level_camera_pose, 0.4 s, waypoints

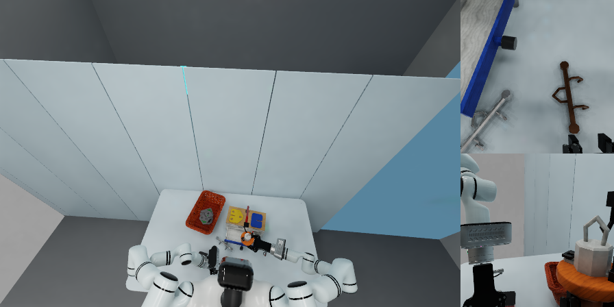R 119 1097 344, -91 21 36, 37 0 93, 30. L -55 1265 242, 43 90 1, 1 0 -100, 31. Camera 1340, 1 73 68, 100 -2 0
R530774336409521536537500593030 L486816310543590501501500400031

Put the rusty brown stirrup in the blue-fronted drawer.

R529774338409521536537500593001 L489822311543590501501501400032
